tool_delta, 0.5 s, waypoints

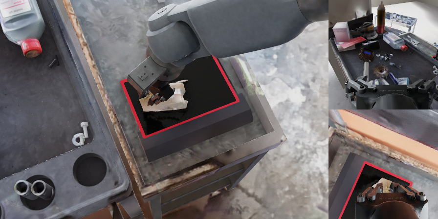R -43 973 352, -23 97 -4, -71 -14 69, 23. L -462 691 130, 19 59 78, 98 -5 -20, 102. Camera 865, 0 95 32, 100 0 0

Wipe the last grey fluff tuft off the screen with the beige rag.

R494515503500500500494
